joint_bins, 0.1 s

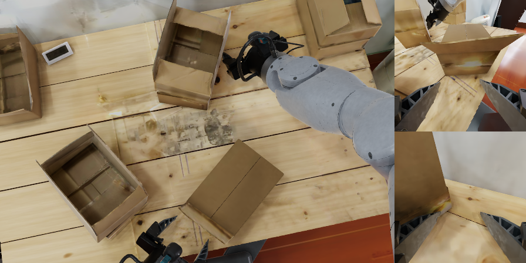R joints -31 -70 -43 -39 114 -14 3, 580 -168 23, 70 27 -65, 36 -93 -1, 78. L joints 125 -58 -58 -101 0 3 -5, 189 27 31, 53 -58 -61, -74 -67 0, 78. Camera 147 19 1071, 23 -5 -97, -20 -98 0

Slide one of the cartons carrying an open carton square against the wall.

128 127 128 129 128 129 128 255 128 128 128 128 128 128 128 255
